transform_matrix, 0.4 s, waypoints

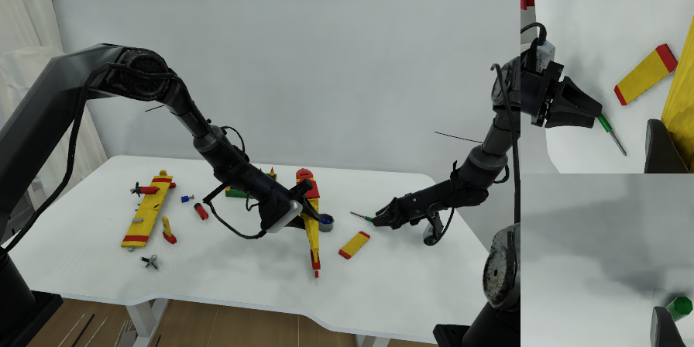R 415 -317 23, 35 55 -76, -84 54 0, 29. L 301 -120 98, 3 -79 -61, -5 61 -79, 30. Camera -175 -57 511, 85 9 -52, 11 -99 0
right matrix: -0.406 -0.842 0.355 0.415 -0.640 0.539 0.547 -0.317 -0.652 -0.005 -0.758 0.023; gripper: 0.029
left matrix: -0.999 -0.047 0.027 0.301 -0.050 0.612 -0.789 -0.120 0.020 -0.789 -0.614 0.098; gripper: 0.030

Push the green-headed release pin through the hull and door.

right matrix: -0.400 -0.844 0.358 0.423 -0.646 0.537 0.543 -0.309 -0.650 -0.014 -0.760 0.016; gripper: 0.026
left matrix: -0.998 -0.051 0.032 0.301 -0.057 0.614 -0.787 -0.120 0.021 -0.787 -0.616 0.098; gripper: 0.000
